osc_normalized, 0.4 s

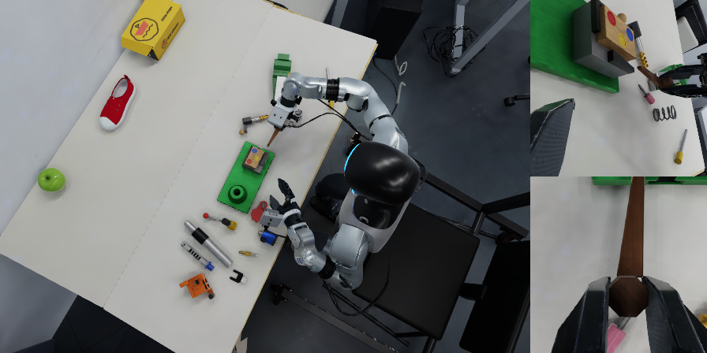R 321 -133 60, -2 49 -87, 100 3 0, 17. L 227 68 110, 77 -56 -31, -3 -51 86, 80. Camera 156 274 1159, 11 -21 -97, -88 -47 0

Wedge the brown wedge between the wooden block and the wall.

[-0.001, 0.007, -0.006, -0.002, -0.005, 0.019, 1.00, 0.000, 0.000, 0.000, 0.000, 0.000, 0.000, -1.00]
